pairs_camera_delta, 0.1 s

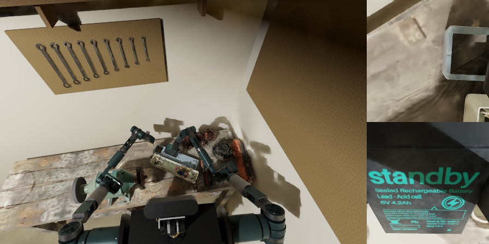R -82 211 1313, -30 49 82, -40 71 -58, 70. L -280 146 1352, 14 35 93, 92 30 -25, 79. Camera 1307, -1 -62 -78

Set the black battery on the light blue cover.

R: position x=+3 y=+17 z=+29 rotation rx=+0.5 ry=-0.6 rz=+0.3 grip=-41 | L: grip=+1
